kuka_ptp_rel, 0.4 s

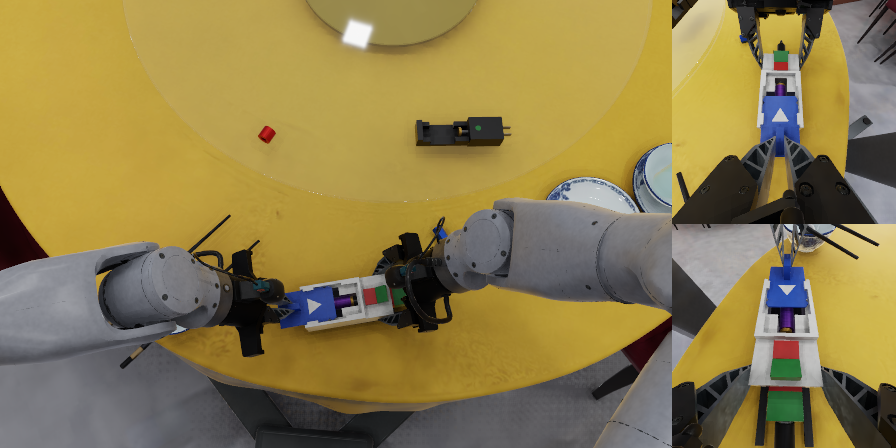R joints 4 -58 -65 -89 56 -18 24, 319 -100 31, -14 57 -81, 97 24 0, 62. L joints 36 -33 7 -115 -45 33 -10, 285 40 60, 13 -53 -84, -97 -24 0, 9. Camera 130 -48 940, 31 3 -95, 8 -100 0

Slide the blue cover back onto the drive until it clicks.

R: GRIP(49.9)
L: PTP_REL {A1 0.09, A2 -2.27, A3 -0.54, A4 0.70, A5 -0.94, A6 1.32, A7 1.01}
L: GRIP(0.0)
